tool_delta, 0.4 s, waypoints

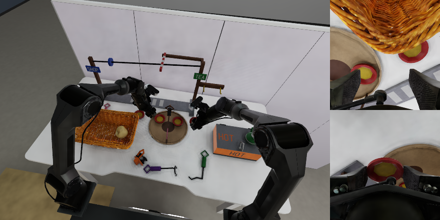R 175 669 460, -31 90 30, -70 -1 -71, 59. L -75 681 527, 15 98 16, -72 0 70, 74. Camera 758, 2 78 62, 100 -3 0

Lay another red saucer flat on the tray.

R489548535499500498459 L518530483495499477501
